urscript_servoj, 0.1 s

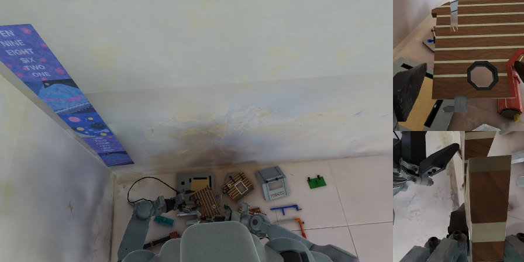R joints -76 39 -18 101 94 -23 -17, 191 1 189, 18 90 -40, -7 -39 -92, 8. L joints 78 -63 -16 -89 -8 -2 59, 295 22 184, 18 -90 -39, -94 -27 18, 87. Camera 64 36 1572, 41 -3 -91, -8 -100 -1
servoj([-1.3193, 0.6862, -0.3130, 1.7603, 1.6441, -0.3995, -0.2966]) # right
rq_move(235) # right
servoj([1.3559, -1.0962, -0.2752, -1.5567, -0.1357, -0.0285, 1.0266]) # left
rq_move(37) # left

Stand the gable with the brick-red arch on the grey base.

servoj([-1.3174, 0.6865, -0.3107, 1.7614, 1.6443, -0.3983, -0.3026]) # right
rq_move(255) # right
servoj([1.3581, -1.0962, -0.2776, -1.5513, -0.1357, -0.0299, 1.0259]) # left
rq_move(18) # left
